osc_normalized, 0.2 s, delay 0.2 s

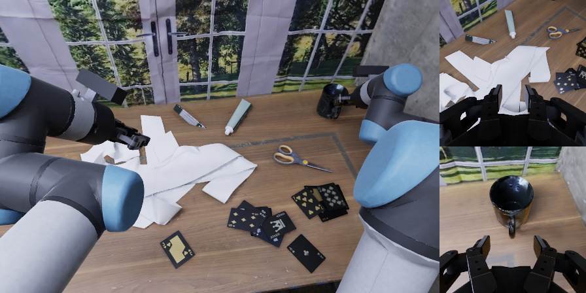R 780 -535 145, 58 -11 -81, -17 -98 0, 60. L 578 115 324, 41 -41 -82, -70 -71 0, 32. Camera 163 -4 775, 62 -10 -78, -15 -99 0

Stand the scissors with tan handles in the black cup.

[-0.016, 0.079, -0.059, -0.031, 0.094, 0.066, -0.41, 0.000, 0.000, 0.000, 0.000, 0.000, 0.000, 0.25]
